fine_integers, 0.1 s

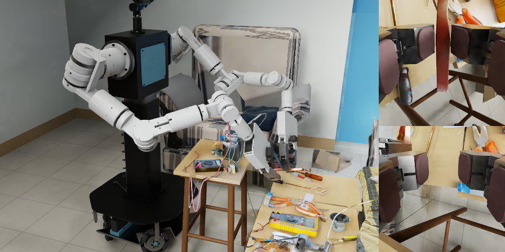R 705 -6 145, 29 60 -75, 20 -80 -56, 48. L 728 126 97, 23 -58 -78, -28 -81 52, 22. Base. Camera 1090 -1635 956, -42 84 -34, 89 45 0
70510,-580,14538,-24627,-1358,-4542,4798,72816,12564,9727,24971,-2658,4073,2184,0,0,0

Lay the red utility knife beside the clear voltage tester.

70462,-530,14523,-24620,-1347,-4544,4635,72476,13887,9484,25557,-2844,3895,2129,-3,-2,1
